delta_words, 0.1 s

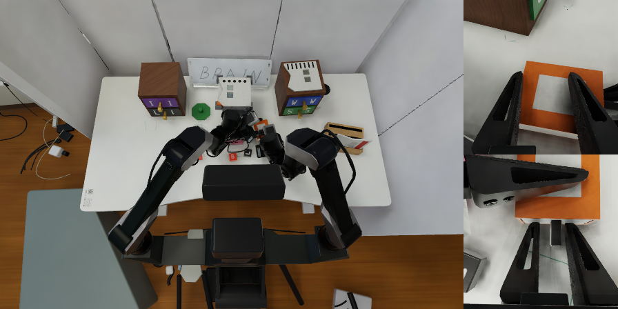R 132 967 377, -17 70 69, 97 1 23, 27. L 120 941 439, 85 36 39, 40 4 -92, 46. Camera 983, 0 95 32, 100 0 0

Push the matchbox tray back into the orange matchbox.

R close 1 L left 5 down 24 near 9 tipnear 3 tipleft 2 open 1
